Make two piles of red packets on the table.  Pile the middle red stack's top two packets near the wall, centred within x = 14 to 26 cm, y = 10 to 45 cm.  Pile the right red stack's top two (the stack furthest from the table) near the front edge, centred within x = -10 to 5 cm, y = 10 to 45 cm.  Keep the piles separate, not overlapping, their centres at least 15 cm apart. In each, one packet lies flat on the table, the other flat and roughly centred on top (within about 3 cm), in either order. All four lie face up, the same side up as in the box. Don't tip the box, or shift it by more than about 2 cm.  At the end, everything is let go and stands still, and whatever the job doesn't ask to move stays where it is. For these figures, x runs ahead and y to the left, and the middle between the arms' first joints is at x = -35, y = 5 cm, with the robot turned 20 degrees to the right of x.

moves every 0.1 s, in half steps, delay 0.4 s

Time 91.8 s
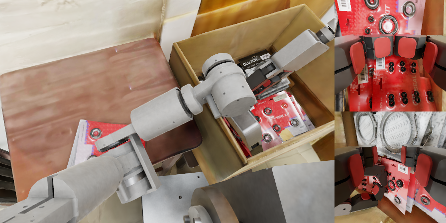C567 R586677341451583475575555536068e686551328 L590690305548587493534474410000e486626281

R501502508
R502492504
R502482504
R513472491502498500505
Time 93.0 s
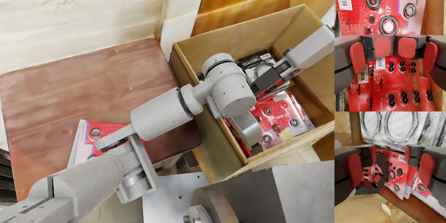C567 R592668336452583473573555540084e691543324 L590690305548587493534474410000e486626281

R520502464502500498510
R510502483
R502500496
hold
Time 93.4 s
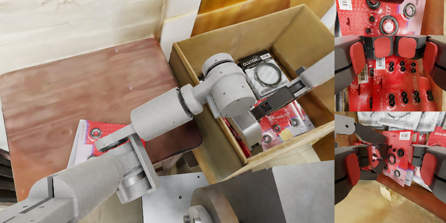C567 R600669321453584473574554540101e701539319 L590690305548587493534474410000e486626281

hold
hold
L500500500502500500500
L498500500
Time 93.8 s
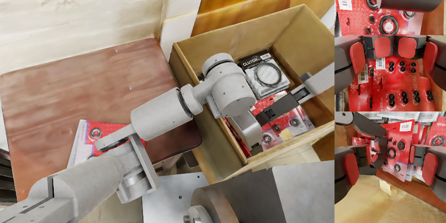C567 R602669318454585474574553541106e703537317 L590690305548587493534474410000e485626281

L496502500
L496504500502498500500
hold
L498502500502500502500
hold
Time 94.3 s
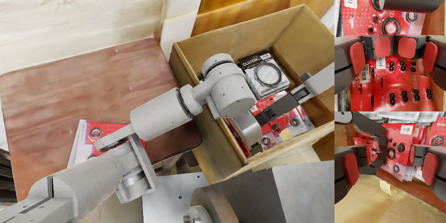C567 R602669318454585474574553541106e703537317 L590690306548587494534475409000e485626281

hold
hold
hold
hold
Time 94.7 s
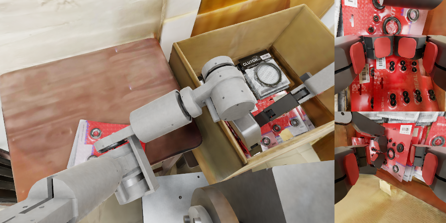C567 R602669318454585474574553541106e703537317 L590691306548588495534476409000e485626280

hold
hold
hold
hold
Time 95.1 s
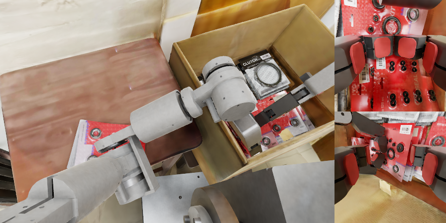C567 R602669318454585474574553541106e703537317 L590691306548588495535476409000e485626280

hold
hold
hold
L500502500
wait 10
R502504498
R502506496500502500500 L500502500
R505508494500504498500
R505510492500504498500
R505512494500506498500
R507514493500506498500
R507514493500504498500
R505514492502504498500
